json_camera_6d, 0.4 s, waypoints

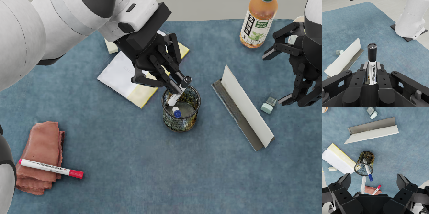R 218 -54 826, -46 36 81, 25 93 -27, 85. L 31 -48 868, 61 65 44, -55 76 -35, 14. Camera 1004, 0 -38 -92
{"right": {"position": [0.218, -0.054, 0.826], "rotation": [0.853, -0.081, 0.515, 0.254, 0.928, -0.274], "gripper": 0.085}, "left": {"position": [0.031, -0.048, 0.868], "rotation": [0.568, 0.027, -0.822, -0.550, 0.756, -0.355], "gripper": 0.014}}

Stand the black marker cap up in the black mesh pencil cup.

{"right": {"position": [0.217, -0.054, 0.826], "rotation": [0.849, -0.076, 0.523, 0.249, 0.930, -0.270], "gripper": 0.085}, "left": {"position": [0.058, -0.066, 0.861], "rotation": [0.479, 0.033, -0.877, -0.557, 0.784, -0.274], "gripper": 0.000}}
